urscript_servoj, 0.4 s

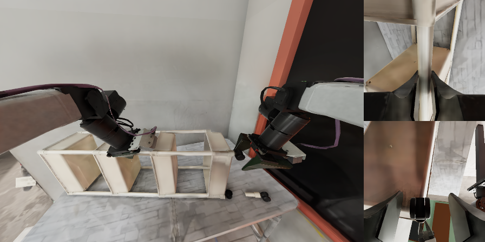R joints -4 95 96 -84 -18 84, 313 -165 235, 13 29 -95, -99 -3 -15, 68. L joints 3 79 85 -72 16 92, 307 235 248, 40 -25 -88, -91 -2 -40, 15. Camera 19 11 506, 92 10 -39, 8 -100 -4
servoj([-0.0644, 1.6531, 1.6719, -1.4708, -0.3084, 1.4653]) # right
rq_move(54) # right
servoj([0.0591, 1.3806, 1.4770, -1.2635, 0.2809, 1.6071]) # left
rq_move(211) # left

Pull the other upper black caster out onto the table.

servoj([-0.0591, 1.6220, 1.6737, -1.4260, -0.3329, 1.4890]) # right
rq_move(255) # left
